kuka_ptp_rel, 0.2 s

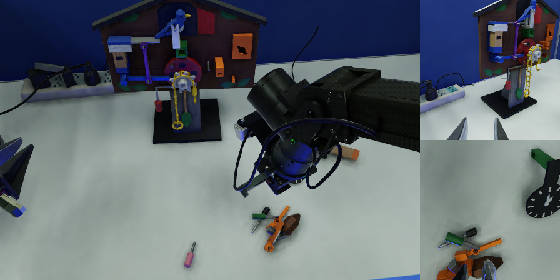R joints 32 97 74 -49 8 4, 328 -124 105, 30 4 -95, 44 -89 10, 11. L joints 18 91 21 83 55 -7, 363 272 187, 79 -60 9, -60 -80 -1, 20. Camera -43 22 618, 68 -6 -73, -9 -100 0

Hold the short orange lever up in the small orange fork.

R: PTP_REL {A1 -0.94, A2 -1.38, A3 -1.70, A4 -3.11, A5 -2.31, A6 4.61}
R: GRIP(10.3)
L: GRIP(19.2)
